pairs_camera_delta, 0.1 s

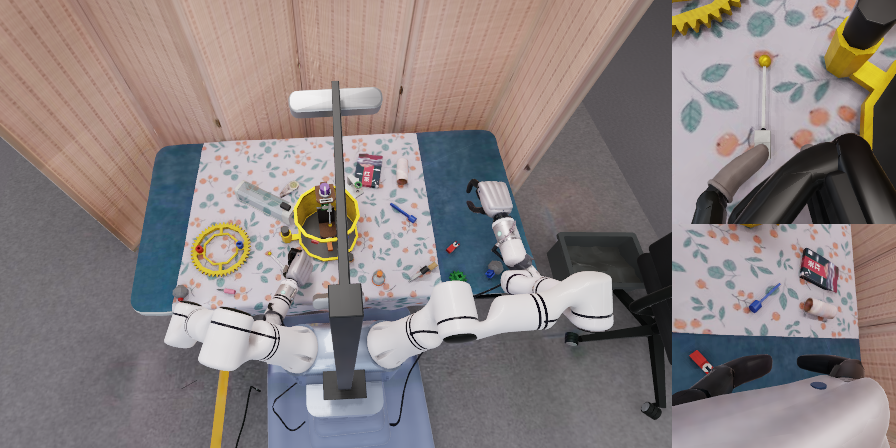R 401 -81 1154, -48 -3 87, -1 -100 -4, 22, tips -7 99 117, -21 117 147, -26 82 95, -39 82 75, -57 86 66. L -153 136 1297, -34 11 93, 71 -62 33, 25, tips 15 94 115, 38 124 140, 39 81 90, 54 82 79, 65 87 60. Camera 1245, -2 -48 -88

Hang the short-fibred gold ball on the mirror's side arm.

R: position x=+1 y=+1 z=+0 rotation rx=+0.0 ry=+0.1 rz=+0.2 grip=+6 thumb thumb_x=+0 thumb_y=+0 thumb_z=-1 index index_x=+0 index_y=+0 index_z=+0 | L: position x=-5 y=+4 z=+3 rotation rx=+0.1 ry=+0.1 rz=-0.1 grip=+7 thumb thumb_x=+0 thumb_y=+0 thumb_z=-1 ring ring_x=+0 ring_y=+0 ring_z=+0
